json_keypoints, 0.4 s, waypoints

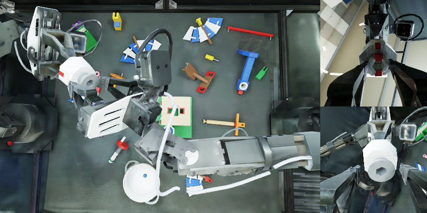R 73 133 350, 57 77 -29, 31 -53 -79, 56. L 108 178 332, -56 -77 30, 77 -35 54, 30. Camera 2 -4 694, 9 2 -100, 1 -100 -2
{"right": {"points": [5.0, 40.4, 384.9, 61.5, 152.8, 379.5, 85.1, 112.3, 319.6]}, "left": {"points": [175.5, 271.0, 295.9, 127.1, 169.8, 345.3, 89.0, 187.1, 318.3]}}

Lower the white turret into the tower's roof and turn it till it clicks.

{"right": {"points": [6.4, 42.0, 385.6, 63.5, 153.1, 376.4, 85.7, 114.2, 320.9]}, "left": {"points": [175.9, 270.7, 295.2, 116.4, 174.7, 336.9, 101.1, 181.5, 326.0]}}
